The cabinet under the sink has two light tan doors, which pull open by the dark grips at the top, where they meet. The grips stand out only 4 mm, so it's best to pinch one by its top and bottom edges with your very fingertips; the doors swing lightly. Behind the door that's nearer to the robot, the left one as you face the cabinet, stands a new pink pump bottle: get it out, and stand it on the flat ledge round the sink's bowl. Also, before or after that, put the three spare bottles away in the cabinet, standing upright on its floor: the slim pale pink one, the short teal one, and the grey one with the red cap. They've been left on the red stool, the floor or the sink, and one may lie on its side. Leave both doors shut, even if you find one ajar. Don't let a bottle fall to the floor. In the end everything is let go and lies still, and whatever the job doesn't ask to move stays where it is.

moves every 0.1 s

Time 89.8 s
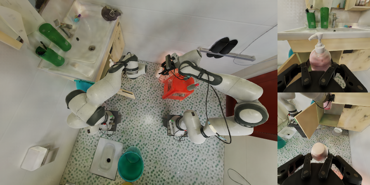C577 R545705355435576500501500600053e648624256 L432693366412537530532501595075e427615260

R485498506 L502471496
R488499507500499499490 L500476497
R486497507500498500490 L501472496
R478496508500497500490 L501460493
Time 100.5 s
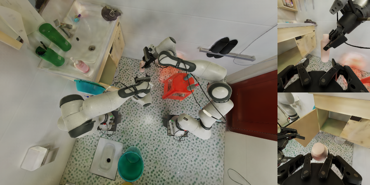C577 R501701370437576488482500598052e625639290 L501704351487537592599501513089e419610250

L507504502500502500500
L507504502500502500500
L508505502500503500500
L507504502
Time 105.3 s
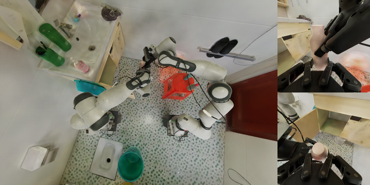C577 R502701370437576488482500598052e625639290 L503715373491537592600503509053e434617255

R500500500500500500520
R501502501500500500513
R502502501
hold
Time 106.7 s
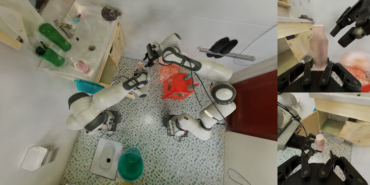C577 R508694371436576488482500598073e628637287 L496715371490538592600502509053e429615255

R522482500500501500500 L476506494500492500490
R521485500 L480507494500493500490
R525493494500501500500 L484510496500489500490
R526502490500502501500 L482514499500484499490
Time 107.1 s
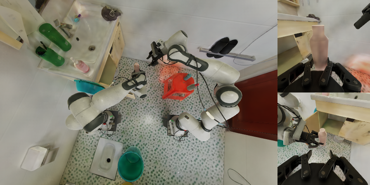C577 R516689371436576489483500599073e632635283 L489717369481538591598501520053e429614255

R534505490500503501500e530498480 L479521499500480500490
R537506488500503501500e531499479 L483521499501481500490
R531508488500503501500 L479520500500480500490
R531508489500503501500 L478521500500480500490
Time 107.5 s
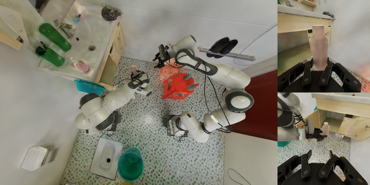C577 R532692366435575492488500599073e645634274 L478726368454537581587501549053e441622256

R532508489501503501500 L476524501500482500490
R532507489500503502500 L475524501500484500490
R532508488500503502500 L474524501500487499490
R533507488500503501500 L474523501500488500490
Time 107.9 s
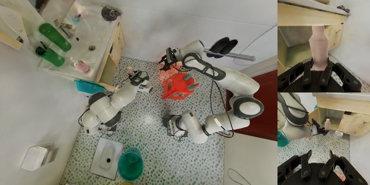C577 R544695362433574495492500600073e654634265 L469734369439537570576501565053e448628258

R533507489501503501500 L474524502500490500490
R532508489501503501500 L474525502500490500490
R532508489500503501500 L474525502500492500490
R532508489500503501500 L474524502500493500490
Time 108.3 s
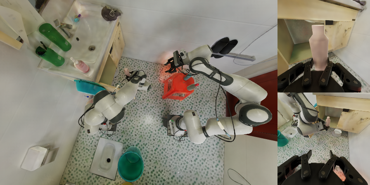C577 R560698358432573499497499600073e662636254 L456745370429537561565501576053e453633263

R532507488 L474525502500494499490
R533508488500502501500 L473525502500494499490
R533508489500503501500 L472524503499495500490
R532508488500503501500 L472523504500495500490
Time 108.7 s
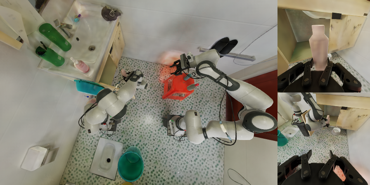C577 R574701354431572502501499600073e668638243 L445754371425537555559501580053e455638267

R532508487500503501500 L472522504500495500490
R533508488500503501500 L471521506500496500490
R533508489500503501500 L470519508500496500490
R533508489 L469519508500497499490
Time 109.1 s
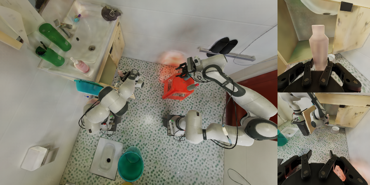C577 R586704350430571505505498600073e672641234 L435761373422537551555501584053e456642272

R532507489499502501500 L469516510500497500490e506513507
R533508489499503501500 L469515510e507514506
R533509489500503501500 L469513512500498500490
R533509488500503501500 L470513511500498500490
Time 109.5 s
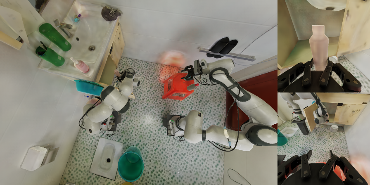C577 R601707345430571508510499600073e674644223 L421767378420537548552501586053e457647276

R532508489 L467510515
R532508489500502501500 L468510516500498500490
R533508490500503501500e504512481 L469508516
R533508489500503501500 L470505517e502513509
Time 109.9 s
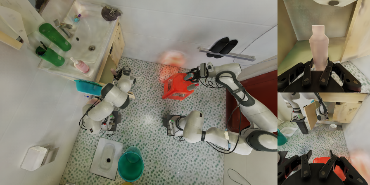C577 R615710341429570511514499599073e675647215 L408770384419537546550501587053e456651282

R533509488500503501500 L469504517e503513508
R533509490499503501500 L469504517
R533508490 L469504516
R533508490500502501500 L468503519
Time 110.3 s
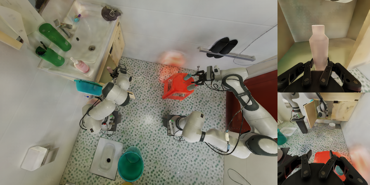C577 R629713336429569514518499598073e675650208 L395771391419537546550501587053e455655286

R533508490500503501500 L468504519
R533509489500503501500 L469503519
R533508489500502501500 L470503518e499518512
R533508490500502502500 L469503518e499520512
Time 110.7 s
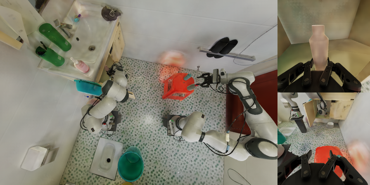C577 R643716332429568517522499597073e675653202 L382772398419537546550501587053e453660293

R533509489499502502500 L476508514
R533508489499503501500 L483512510
R533508490500503501517 L491514506
R532508490500502501517 L496515502
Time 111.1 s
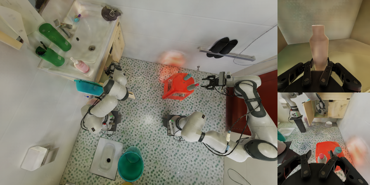C577 R657719328428567520527499596080e675655199 L376776402419537546550501587053e452666296

R532513490500502501514 L500509500e507514498
R530516491499502501500 L500504500e508511496
R522524494499502501500 L499502499
R516530496500502501500 L498502498
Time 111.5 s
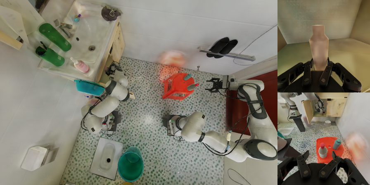C577 R667725324428566522529500596089e675658198 L377777402419537546550501586053e454669295

R506521500e505514500 L498502498
R500518502e505512500 L498502498
R496517501 L499502499e505507496
R496522501 L499502499e506508496
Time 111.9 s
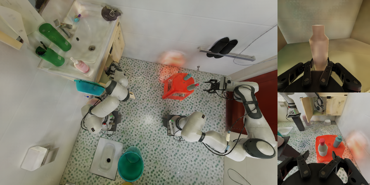C577 R668735324428566523530500595089e677663198 L376777402419537546550501587053e454670295

R497516503 L500502499
R498511502 L500502499
R497510502
R497511501
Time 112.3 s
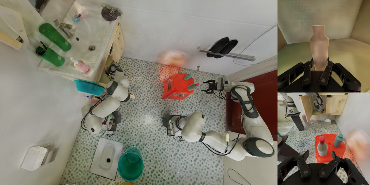C577 R667739324428566523530500595089e678664198 L376778402419537546550501587053e456671294

R497510502 Le504506497
R498508501 Le505507496
R498508501
R498508501
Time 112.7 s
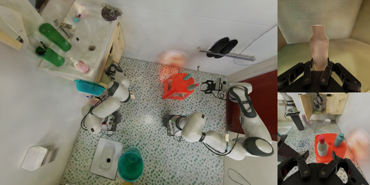C577 R666742325428566523530500595089e678665199 L376778402419537546550501587053e456672294

R498506502
R499504501
R500502501
hold
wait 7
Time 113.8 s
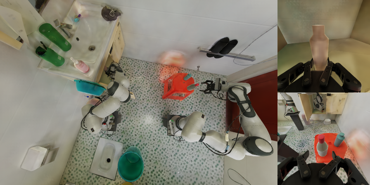C577 R665743325428566523530500595089e679666199 L376778402419537546550501587053e456672294

R493507503 L500502500500500499522
R487514506 L500502500500500499522
R482519508 L500502500500500499522
R483517507 L500499501500500501515
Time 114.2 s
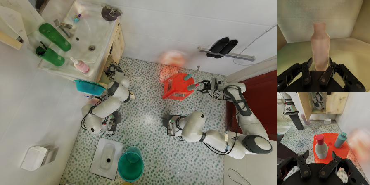C577 R661748327428566523530500595089e680667201 L376779402420538546550501587069e456673294

R486513504 L502497502501500501506
R488510504 L501497501
R489510504
R489510503 Le504505497
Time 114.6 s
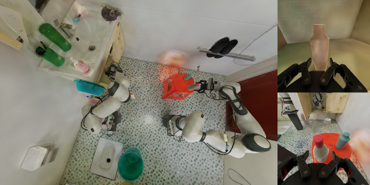C577 R655753329428566523530500595089e681669202 L376778402419537546550500587075e457673293

R493506502500500500460 Le504505497
R498501500500500500460
R501499499500500500460
R500499499500500500460
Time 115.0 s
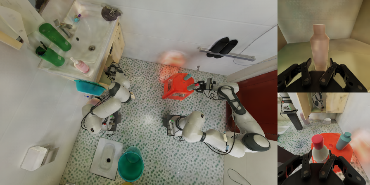C577 R654755330428566523530500595063e681669203 L376778402419537546550500587075e458674292

R500499499500500500460
R500499499500500500460
R500499499500500500460
R500499499500500500460
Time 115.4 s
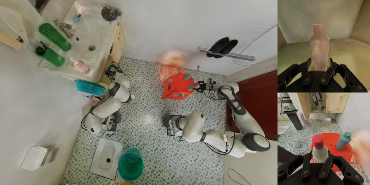C577 R654755329428566523531500595059e681669203 L376778402419537546550500587075e458674293

hold
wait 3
R503491499 L510496494
R505483498 L520491488
R507476497 L527486482
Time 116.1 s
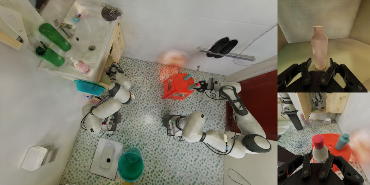C577 R655750329429566523531500595059e680668201 L381776400420537547550500587075e459671290

R507478497 L527486481
R504488500 L525490482
R501496500 L525491483
L527492482
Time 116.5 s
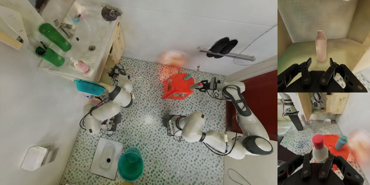C577 R657746328429566523530500595059e679666200 L393771393420537547550500587075e462664282

L528493481
L527495481
L526496482
L527496482
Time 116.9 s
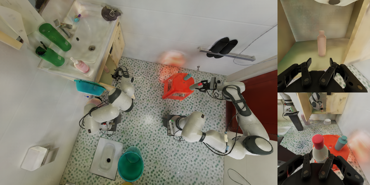C577 R657745328428566523530500595059e679666200 L403770387420537547550500586075e464660275

L527496481
L527496481
L527496482
L515497489
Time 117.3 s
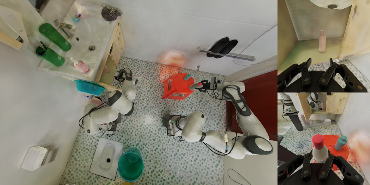C577 R657746328428566523531500595059e679666200 L415768380420537547550500586075e465656269

L513498490
L512499491
L517498489
L511497492
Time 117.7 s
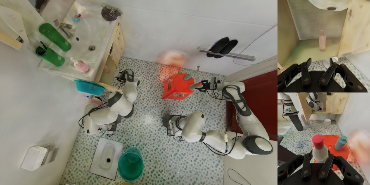C577 R657746328428566523531500595059e679666200 L421767376420537547550500587075e466654266

L507499493
L506500495
L508499494
L508498494
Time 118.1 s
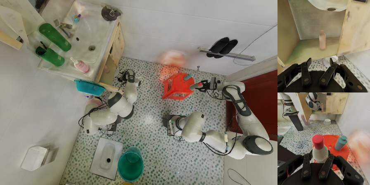C577 R657746328428566523531500595059e679666200 L424767375420537546550500587075e466653265

L506499494
L506499495
L506499495
L504499496
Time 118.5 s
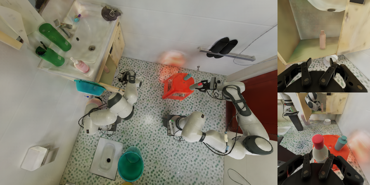C577 R657746328428566523531500595059e679666200 L427766373419537546550500587075e466653263

L501500497
hold
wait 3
Le492491510
Le484484521
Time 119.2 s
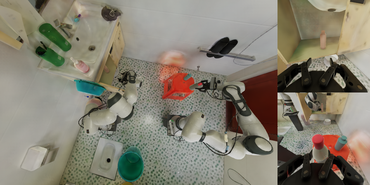C577 R657746328428566523531500595059e679666200 L427766372419537546550501587075e465651265

L500499502e477479529
L500499503e476481529
Le476484527
L504498500e473483528
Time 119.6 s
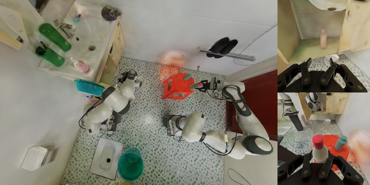C577 R657746328428566523531500595059e679666200 L427767372419537546549501587075e458646274

L502494504
L500495506
L503497502
L505498499
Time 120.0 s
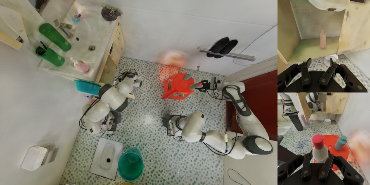C577 R657746328428566523531500595059e679666200 L427767372419537546550501587075e454644277

L500497501
L498499504
L500499502
L502500499
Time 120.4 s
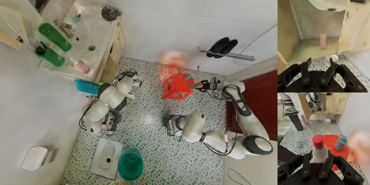C577 R657746328428566523531500595059e679666200 L427766373419537546550500587075e453643279

hold
hold
hold
hold
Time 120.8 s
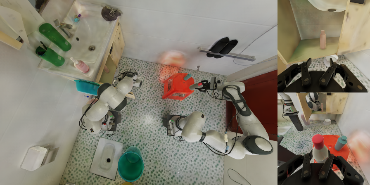C577 R657746328428566523531500595059e679666200 L427766373419537546550500587075e453643279

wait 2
R489497503500499500490 L511489503500504500500
R477494506500498500490 L520478506500507500500
R478494507 L518478503500505500500
R483495506499499500490 L514479502499504500515
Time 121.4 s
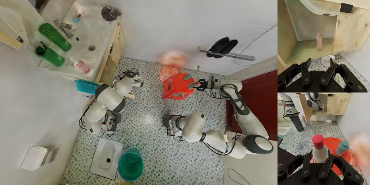C577 R650744330428565522528500596059e680666202 L433759374423537552555500583075e451639276

R485495503499498500490 L517480505499506500515
R477493505500497500490 L524472507500508500512
R485495504 L514481502500505500500
R488496503 L512485501500505501500
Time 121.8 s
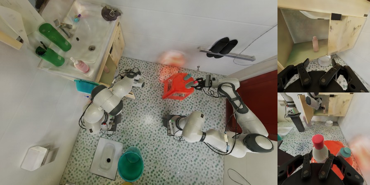C577 R643742332427565520526500597059e680665204 L441751377428537558563500578089e448633272

R484495502499499500490 L517482502500507501500e497491488
R476493505499497500490 L526472503500509500500
R485496505 L515481500499505500500
R488496505 L512486500499505500500
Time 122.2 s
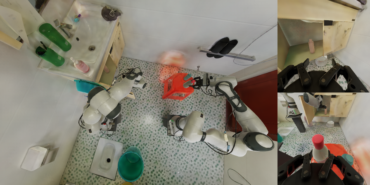C577 R636740334426565517523500597059e681664207 L449743377433537565570500572089e446629268

R485495503500499500490 L518483500500507500500
R477493504 L529474497500509500500
R486495504 L515482496500505500500
R487496504500499499490 L512487497500505500500
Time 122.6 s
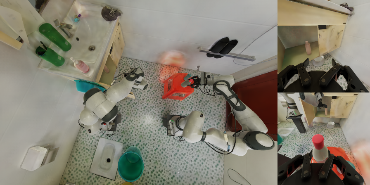C577 R629738336426565516521500598059e681663209 L458735377440537571577500564089e442625264

R484495503500498500490 L519485496500508500500
R476493506500497500490 L529475492500510500500
R486496505 L516483493500505500500
R487496504500499499490 L513488494500505501500
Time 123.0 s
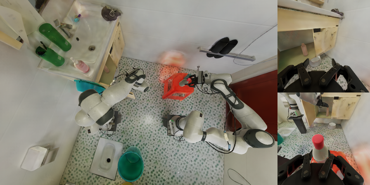C577 R622736338426565514518500598059e681663213 L466728375448537577583500556089e438621261

R483494503500498500490 L520487493500508501500
R476493505 L527481489500510500500
R473493508499498500490 L522481487499508500500
R471492508499497499490 L520484488499508500500
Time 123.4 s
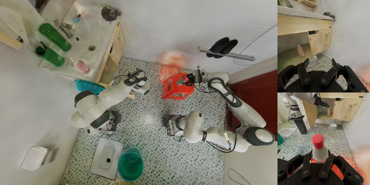C577 R613733340425565511515500599059e682662217 L476721371458537583589500545089e434618258

R467490508499496499490 L525484486500510500500
R467490510500497499490e501497522 L525484484500510500500
R468491509500497500490e501499521 L523486483500509500500
R468491508500497500490 L523486483500509500500
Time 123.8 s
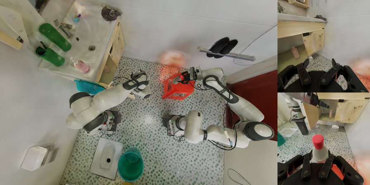C577 R601730343425566508510500600059e682661225 L486715366469537587594500533089e429615255

R467491509500497500490 L524487481500510501500
R467490510500497500490 L523488481500509500500
R468491510500497499490 L523487482500509500500
R468490510499497499490 L523488481500509500500
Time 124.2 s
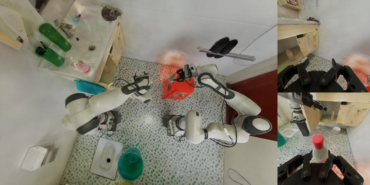C577 R585725347425566503504500600059e681660236 L498709357483537591598500518089e424612252

R467490509499497499490 L522488481500509500500
R468490509500497500490 L520489482500509500500
R469491510500497500490 L511493491500505500500
R469491509500497500490 L502498498
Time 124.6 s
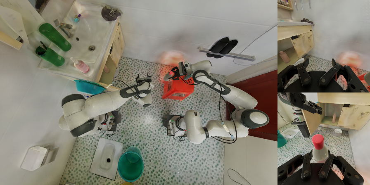C577 R573722350425566500500500600059e679658245 L505706351492537593600500508089e421611251

R467491510500497499490 L498501502
R466490510500497499490
R468491509499497500490
R469490510499497500490
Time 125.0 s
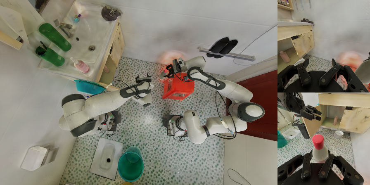C577 R558717354425566496494500600059e673656258 L505706351492537593600500509089e421611251

R469491510500497500490
R467491510500497499490
R467491510500497499490
R468491510500497499490
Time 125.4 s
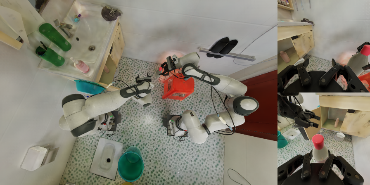C577 R544713358425566492489499599059e667655269 L505706352492537592600500509089e421611251

R468491510499497500490
R468491510499496500490
R468491510500496500490
R467490510500497499490
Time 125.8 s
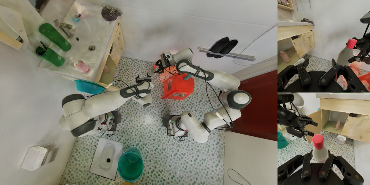C577 R531710361425566488484500599059e659655279 L505706352492537592600500509089e421611251

R468491509500497499490
R468491509500496499490e475501523
R468491510499496500490
R468491510499497500490
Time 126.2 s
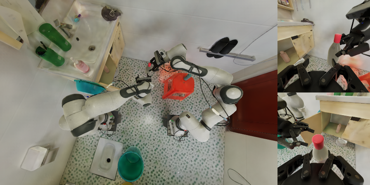C577 R517706365426566484479500598059e649655287 L505706351492537592600500509089e421611251

R481495507
R484495505500498499490
R486495505
R480493506500498499490
